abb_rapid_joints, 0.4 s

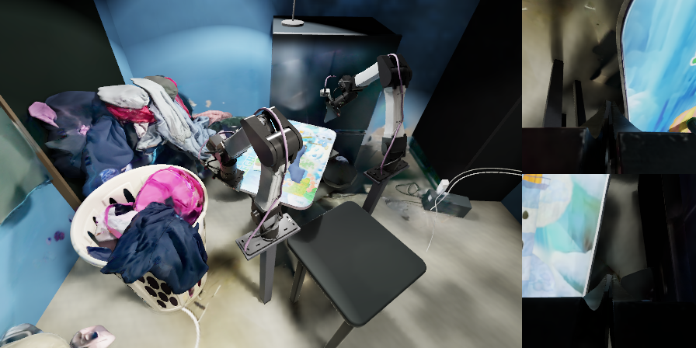R joints -18 119 78 -29 -43 -55, 433 -353 34, 44 57 -69, 72 -68 -9, 0. L joints 7 82 35 -25 8 -22, 243 302 21, 33 -10 -94, 42 -87 24, 0. Camera -373 582 722, 62 -40 -68, -53 -84 1
T_ROB_R: MoveAbsJ [-18.2,119.2,77.7,-29.2,-42.7,-54.9], vmax, fine, tool0;
T_ROB_R: g_MoveTo 0.0;
T_ROB_L: MoveAbsJ [6.8,81.7,35.4,-25.0,8.1,-22.2], vmax, fine, tool0;
T_ROB_L: g_MoveTo 0.0;

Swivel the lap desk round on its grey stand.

T_ROB_R: MoveAbsJ [-19.3,125.9,74.3,-17.1,-46.9,-58.3], vmax, fine, tool0;
T_ROB_L: MoveAbsJ [7.2,85.7,28.5,-10.8,5.5,-22.6], vmax, fine, tool0;
